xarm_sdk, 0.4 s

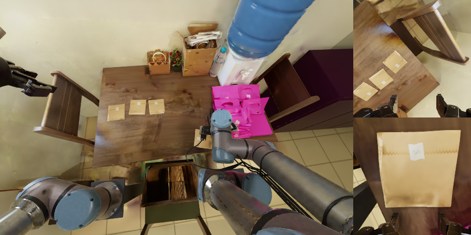R 239 -280 13, -6 -23 -97, 97 -26 0, 62. L 368 366 426, 46 -1 -89, 57 77 29, 62. Camera 71 -7 769, 40 -7 -91, -9 -100 3
right.set_servo_cartesian([238.9, -279.9, 13.0, 179.9, 14.0, 75.0])
right.set_gripper_position(598)
left.set_servo_cartesian([368.0, 365.9, 425.7, 162.2, 20.8, 136.8])
left.set_gripper_position(606)

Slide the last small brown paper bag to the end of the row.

right.set_servo_cartesian([241.4, -268.8, 11.1, 179.9, 13.9, 74.7])
left.set_servo_cartesian([368.1, 365.8, 426.0, 162.2, 20.9, 136.8])
left.set_gripper_position(600)
